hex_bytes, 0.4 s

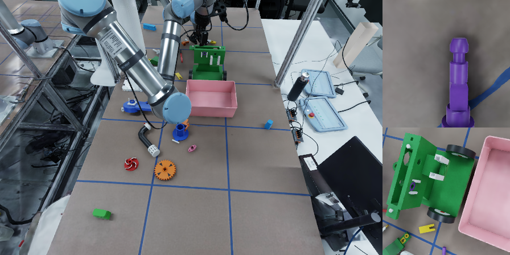R 41 561 946, -7 95 32, 22 32 -92, 88. L 112 990 1539, 27 93 24, -65 0 76, 20. Camera 1012, 0 82 57, 100 0 0

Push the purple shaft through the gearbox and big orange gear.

8008008008008008000007CC7F8773800800800FFA
